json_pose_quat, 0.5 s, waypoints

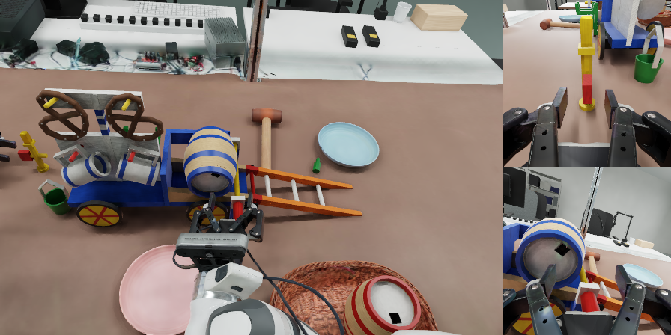R 308 127 175, 98 -18 5, -18 -95 25, 74. L 538 688 65, -3 -98 -21, -100 3 -1, 40. Camera -107 182 745, 65 -14 -75, -9 -99 10
{"right": {"position": [0.308, 0.127, 0.175], "rotation": [0.155, 0.690, 0.026, 0.706], "gripper": 0.074}, "left": {"position": [0.538, 0.688, 0.065], "rotation": [0.448, 0.541, -0.559, 0.440], "gripper": 0.040}}

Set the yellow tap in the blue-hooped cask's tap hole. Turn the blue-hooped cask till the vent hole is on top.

{"right": {"position": [0.306, 0.133, 0.170], "rotation": [0.150, 0.690, 0.033, 0.708]}, "left": {"position": [0.537, 0.687, 0.067], "rotation": [0.448, 0.544, -0.557, 0.440]}}
